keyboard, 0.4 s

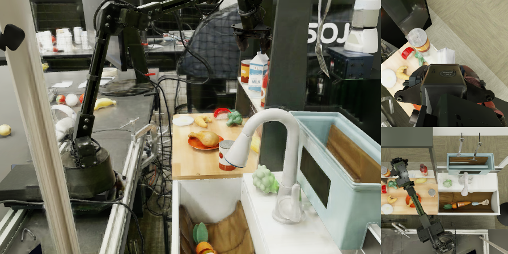R 151 152 830, 28 90 33, 77 0 -64, 48. Camera 549, -1 40 92, 100 2 0

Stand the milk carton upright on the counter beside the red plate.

> a1 f7 w3 z2
